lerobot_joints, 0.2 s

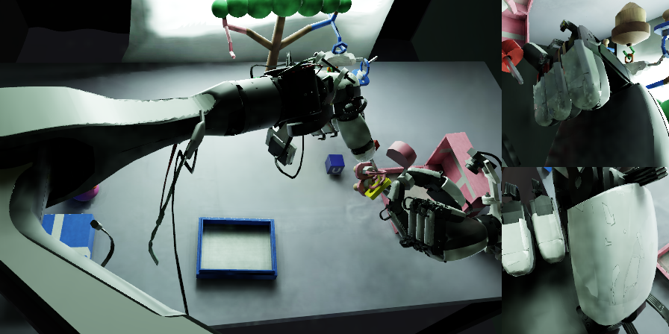R joints -71 -57 64 123 -75 5, 321 -118 164, 75 63 21, 58 -78 25, 9, tips 16 89 75, 15 53 79, 21 74 13, 40 72 5, 56 71 -7. L joints 11 -74 53 47 35 -34, 380 -65 173, -36 -81 -47, 92 -21 -34, 30, tips 26 -97 78, 27 -41 81, 20 -73 15, 36 -72 4, 53 -71 -8. Camera -5 209 702, 54 -14 -83, -9 -99 11
{"right_j1.pos": -71.1, "right_j2.pos": -57.1, "right_j3.pos": 63.7, "right_j4.pos": 122.6, "right_j5.pos": -75.0, "right_j6.pos": 5.5, "right_grip.pos": 10, "right_thumb_x.pos": 15.5, "right_thumb_y.pos": 88.8, "right_thumb_z.pos": 75.5, "right_index_x.pos": 15.4, "right_index_y.pos": 53.2, "right_index_z.pos": 78.6, "right_middle_x.pos": 21.3, "right_middle_y.pos": 74.4, "right_middle_z.pos": 13.0, "right_ring_x.pos": 39.5, "right_ring_y.pos": 72.0, "right_ring_z.pos": 4.7, "right_little_x.pos": 56.0, "right_little_y.pos": 71.1, "right_little_z.pos": -7.5, "left_j1.pos": 11.2, "left_j2.pos": -73.9, "left_j3.pos": 53.4, "left_j4.pos": 47.2, "left_j5.pos": 35.0, "left_j6.pos": -33.8, "left_grip.pos": 32, "left_thumb_x.pos": 25.6, "left_thumb_y.pos": -97.0, "left_thumb_z.pos": 78.4, "left_index_x.pos": 27.3, "left_index_y.pos": -40.6, "left_index_z.pos": 80.6, "left_middle_x.pos": 19.9, "left_middle_y.pos": -73.1, "left_middle_z.pos": 15.2, "left_ring_x.pos": 36.0, "left_ring_y.pos": -72.4, "left_ring_z.pos": 3.9, "left_little_x.pos": 52.6, "left_little_y.pos": -71.0, "left_little_z.pos": -7.5}

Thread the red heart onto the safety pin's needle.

{"right_j1.pos": -70.9, "right_j2.pos": -57.0, "right_j3.pos": 63.9, "right_j4.pos": 122.3, "right_j5.pos": -75.0, "right_j6.pos": 5.8, "right_grip.pos": 0, "right_thumb_x.pos": 15.8, "right_thumb_y.pos": 88.8, "right_thumb_z.pos": 75.4, "right_index_x.pos": 15.4, "right_index_y.pos": 52.9, "right_index_z.pos": 78.7, "right_middle_x.pos": 21.3, "right_middle_y.pos": 74.4, "right_middle_z.pos": 13.0, "right_ring_x.pos": 39.5, "right_ring_y.pos": 72.0, "right_ring_z.pos": 4.8, "right_little_x.pos": 56.0, "right_little_y.pos": 71.1, "right_little_z.pos": -7.5, "left_j1.pos": 11.1, "left_j2.pos": -73.9, "left_j3.pos": 53.2, "left_j4.pos": 47.8, "left_j5.pos": 35.4, "left_j6.pos": -34.0, "left_grip.pos": 55, "left_thumb_x.pos": 25.0, "left_thumb_y.pos": -101.4, "left_thumb_z.pos": 79.3, "left_index_x.pos": 27.0, "left_index_y.pos": -37.4, "left_index_z.pos": 81.5, "left_middle_x.pos": 19.9, "left_middle_y.pos": -73.1, "left_middle_z.pos": 15.2, "left_ring_x.pos": 36.0, "left_ring_y.pos": -72.4, "left_ring_z.pos": 3.9, "left_little_x.pos": 52.6, "left_little_y.pos": -71.0, "left_little_z.pos": -7.5}
